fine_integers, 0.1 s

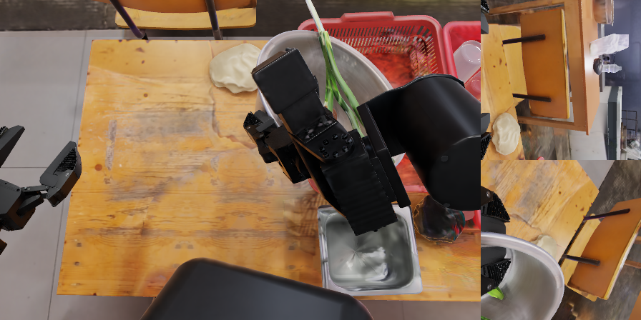R 386 -19 303, 62 30 -72, 55 -83 12, 14. L 371 323 262, 92 -28 -28, -29 -96 2, 82. Camera 142 6 852, 29 2 -96, 1 -100 -2
38582,-1900,30323,-26827,-8792,-11288,1387,37064,32348,26224,23490,-3336,17541,8240

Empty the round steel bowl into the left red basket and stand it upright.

38617,-2533,31127,-26493,-8322,-11087,0,37064,32348,26224,23490,-3336,17541,8240
